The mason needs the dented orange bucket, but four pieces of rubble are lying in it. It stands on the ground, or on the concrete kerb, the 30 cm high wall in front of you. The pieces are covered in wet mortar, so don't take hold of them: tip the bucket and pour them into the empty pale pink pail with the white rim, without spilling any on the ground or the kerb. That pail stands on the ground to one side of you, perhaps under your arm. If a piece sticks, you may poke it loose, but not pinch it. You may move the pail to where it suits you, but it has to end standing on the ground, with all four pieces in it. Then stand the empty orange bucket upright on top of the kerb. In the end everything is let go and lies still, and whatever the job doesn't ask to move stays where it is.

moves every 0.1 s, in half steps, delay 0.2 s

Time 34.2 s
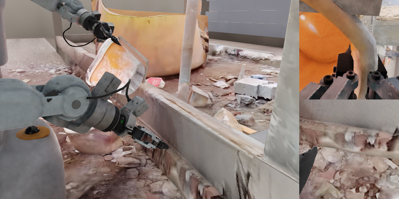C520 R507589407565560547559501419092e389532315 L471536513567553449532416456010e344448540

L520514490528534525492
L516512497530534522492
L511508507533534521492
L508506519537534520492
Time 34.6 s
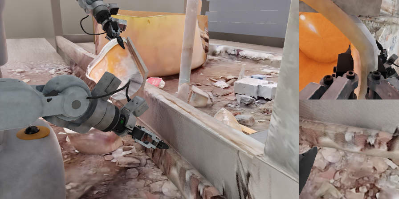C520 R507589407565560547559501419092e389532315 L475537504542569442530429437010e371430537

L503506532538532516492
L503502537539534513492
L504500547541534511492e592450402
L507498552540536509492e571464416
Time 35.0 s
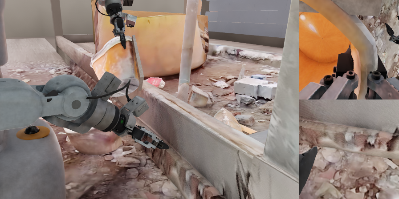C520 R507589407565560547559501419092e389532315 L475536502519584449518446418010e399411519

L508502569542536506492
L512504574542534502492
L516512581542534500492
L520514588543534498492
